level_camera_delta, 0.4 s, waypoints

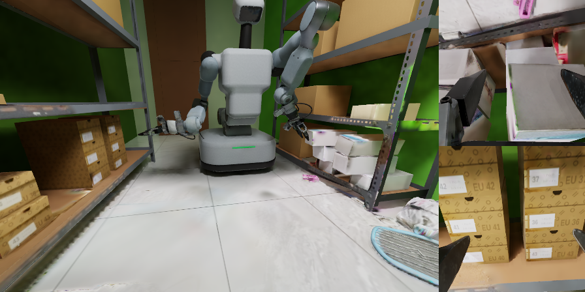R -445 168 891, -99 15 -8, -8 0 100, 101. L 518 221 941, 53 85 -4, 4 2 100, 73. Camera 401, 0 27 96, 100 1 0

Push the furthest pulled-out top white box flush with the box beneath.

R500500500500500500501 L503511540503505497499
